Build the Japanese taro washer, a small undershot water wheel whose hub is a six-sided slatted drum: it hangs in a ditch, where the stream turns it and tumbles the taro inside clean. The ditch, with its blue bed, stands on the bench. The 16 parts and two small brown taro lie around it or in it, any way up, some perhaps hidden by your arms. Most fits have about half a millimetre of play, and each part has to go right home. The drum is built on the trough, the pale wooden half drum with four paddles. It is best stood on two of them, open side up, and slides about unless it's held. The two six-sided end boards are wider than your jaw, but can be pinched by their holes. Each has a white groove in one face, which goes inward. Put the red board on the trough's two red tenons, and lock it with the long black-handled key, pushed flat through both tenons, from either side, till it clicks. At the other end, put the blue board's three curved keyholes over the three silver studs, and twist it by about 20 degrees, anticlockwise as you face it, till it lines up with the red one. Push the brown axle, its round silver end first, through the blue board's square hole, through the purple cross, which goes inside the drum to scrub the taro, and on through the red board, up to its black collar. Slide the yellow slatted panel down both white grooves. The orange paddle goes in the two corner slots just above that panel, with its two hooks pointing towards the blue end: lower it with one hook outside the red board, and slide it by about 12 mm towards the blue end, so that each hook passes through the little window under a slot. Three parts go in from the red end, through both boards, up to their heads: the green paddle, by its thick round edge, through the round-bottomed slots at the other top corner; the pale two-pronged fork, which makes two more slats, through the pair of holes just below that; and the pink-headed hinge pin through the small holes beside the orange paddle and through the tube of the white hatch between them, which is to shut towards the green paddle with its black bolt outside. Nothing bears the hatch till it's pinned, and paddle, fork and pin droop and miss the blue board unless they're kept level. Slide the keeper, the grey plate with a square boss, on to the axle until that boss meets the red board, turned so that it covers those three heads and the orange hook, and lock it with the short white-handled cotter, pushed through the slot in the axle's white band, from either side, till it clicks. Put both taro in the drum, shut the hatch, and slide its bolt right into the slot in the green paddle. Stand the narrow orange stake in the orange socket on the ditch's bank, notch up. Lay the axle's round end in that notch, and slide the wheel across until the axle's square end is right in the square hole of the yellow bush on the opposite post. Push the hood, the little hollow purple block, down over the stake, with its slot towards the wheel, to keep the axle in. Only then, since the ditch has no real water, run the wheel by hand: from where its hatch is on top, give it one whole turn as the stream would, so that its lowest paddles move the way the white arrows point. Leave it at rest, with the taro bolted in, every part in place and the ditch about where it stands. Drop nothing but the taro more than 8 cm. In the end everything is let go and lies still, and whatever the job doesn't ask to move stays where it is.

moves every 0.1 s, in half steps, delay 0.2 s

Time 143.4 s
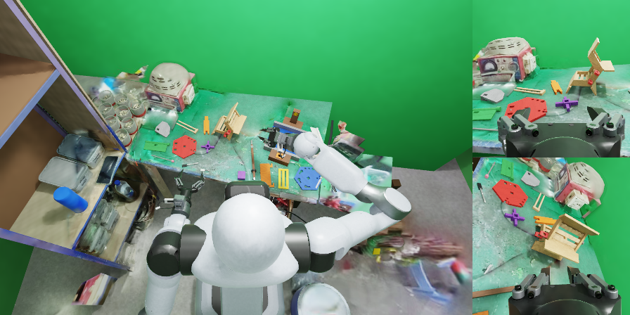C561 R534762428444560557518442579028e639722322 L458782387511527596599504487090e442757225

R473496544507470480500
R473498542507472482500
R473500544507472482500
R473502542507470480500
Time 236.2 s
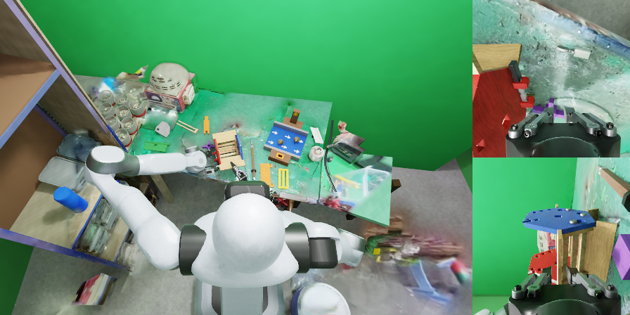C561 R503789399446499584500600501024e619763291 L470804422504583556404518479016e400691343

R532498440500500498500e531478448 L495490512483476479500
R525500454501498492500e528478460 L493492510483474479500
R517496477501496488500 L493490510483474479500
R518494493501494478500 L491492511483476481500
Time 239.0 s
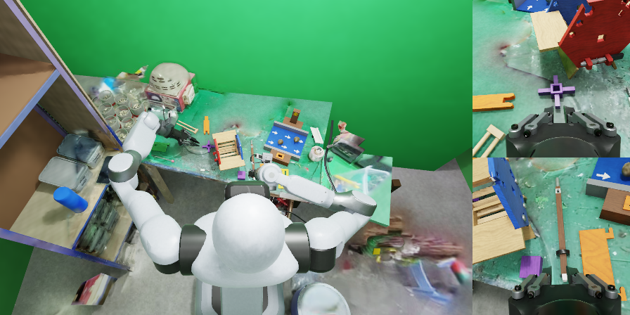C561 R531801390488590543599513500024e625743326 L460804434569572503502502400016e409716347

R508504505497494484500 L496502500
R502502500497496492500
Re497490512
Re499490510
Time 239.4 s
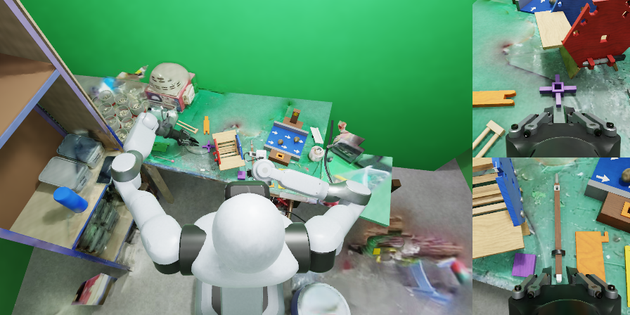C561 R533802391498592539600501504024e621740334 L460805435571571503504500400016e411717348

hold
hold
hold
R500516506 L512512499
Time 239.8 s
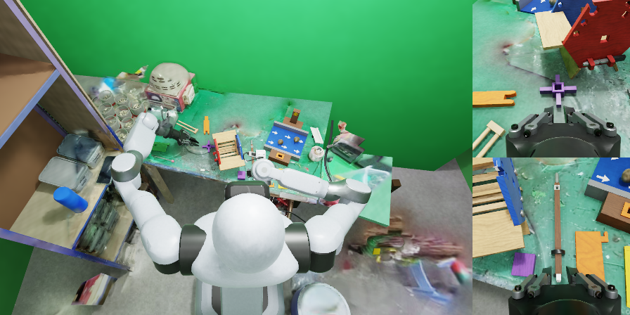C561 R533802391498592539600501504024e621739335 L460804435571570503504500400016e411717348

R501528510500500498500 L520522501
R502526506 L520520499500498500500
R496520502e501478518 L514516501
R498520506e503470522 L510514499
R505516510 L512516499
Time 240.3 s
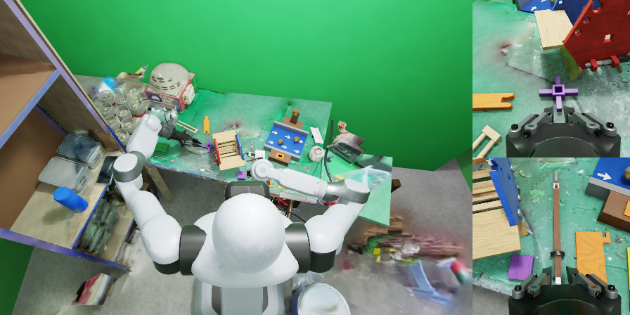C561 R533806392498592539600500504024e620739335 L463807435571570504505500400016e412719348

R504516508 L514514499
R500512506 L510512499
R498514504e499484514 L508512501
R498516504e499480516 L510514501
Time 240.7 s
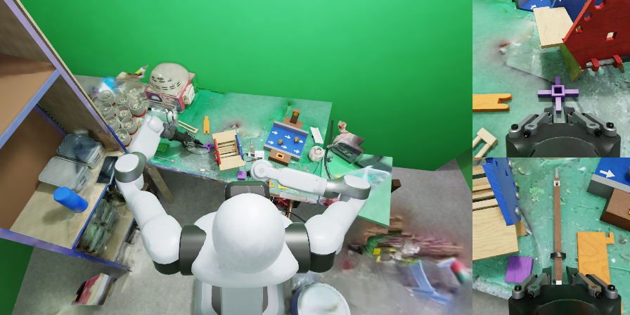C561 R533809394499592539600500504024e621736338 L465810435571570504505500400016e412720348

R502508506 L508512501
R502504502500502500476 L502506500500500500484
R500500502500502500477 L500502500500500500484
R498500502500500500486 L498502502500500500492
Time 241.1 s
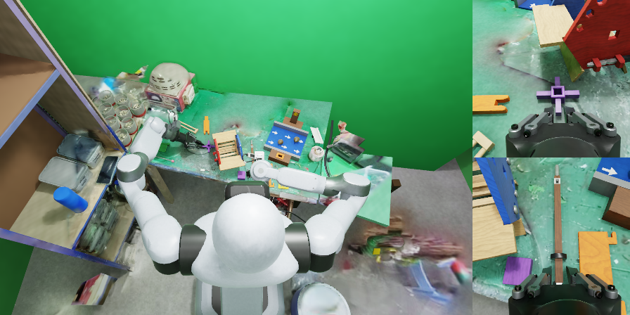C561 R533812394499592539600500503015e621734339 L467811435571570504505500400009e414721349

R498500500500500500490 L498502502500500500492
R500500500500500500490 L500502500498500500492
R500500500500500500490
hold
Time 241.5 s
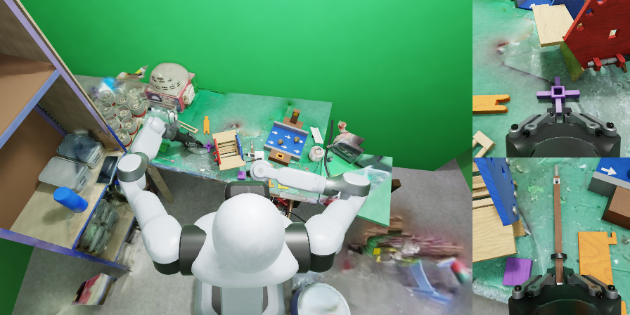C561 R533812394499592539600500503012e621734340 L467811435571570504505500400009e414721349

hold
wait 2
R500482500 L500482500
R500464500 L500464500
R498452504 L498452502
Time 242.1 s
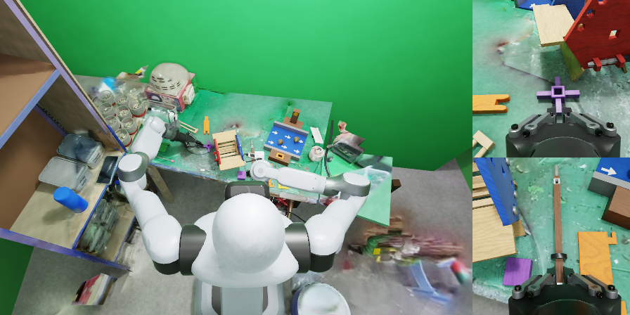C561 R533811394499592538600500503012e621733340 L467811435571570503505499400009e413720349

R498452504e507464518 L498452502
R500472502e505470514 L500470502
R502488504 L500486502
L500494500
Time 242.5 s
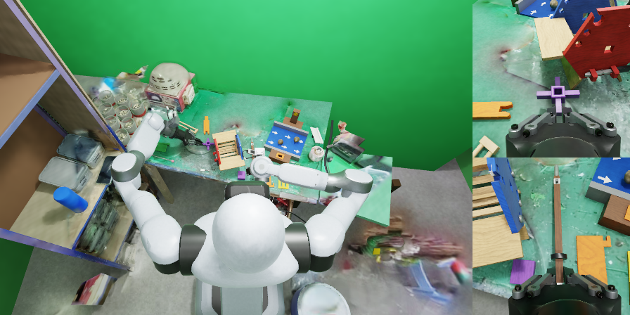C561 R533804394499592539600500503012e621729342 L467804435571570503505499400009e411717348

L500494500
L498494502
L496494502
L498496502
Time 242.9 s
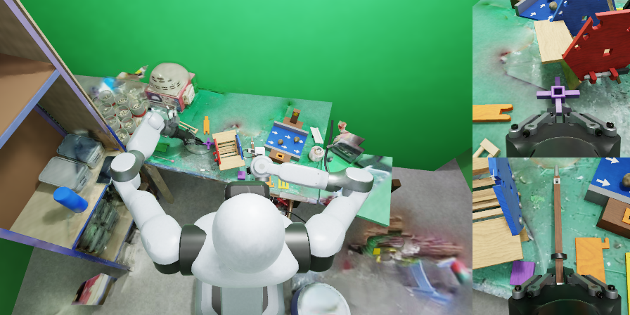C561 R533803394499592539600500503012e621728342 L467803435571570503505499400009e410716348

hold
hold
hold
hold
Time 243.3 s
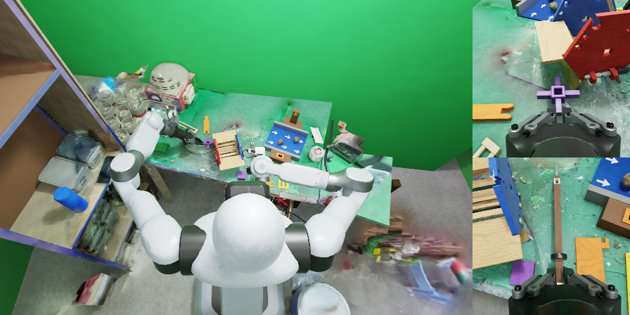C561 R533803394499592539600500503012e623727341 L467803435571570503505499400009e410716348

hold
R510496505500492500490 L494498504504502506492
R521492511500486500490 L487496509509506511492
R541484521502476500490 L477490517515510517492
R550478529502468500490e556440468 L469490522519514523492
R564474534502468498490e556430464 L465488522522516527492
R564474536500466498490 L467486522522516527492
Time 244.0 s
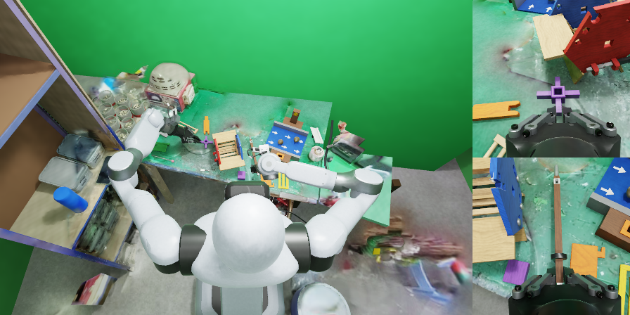C561 R539800398491592538598501521012e629721337 L462802438562578506497510401009e408712348

R566474536500466498490 L467486522522516525492
R567474538502466500490 L467488522522516527492
R567476538502466498490 L467488522522516527492
R575478537502466496490 L471486522522516525492
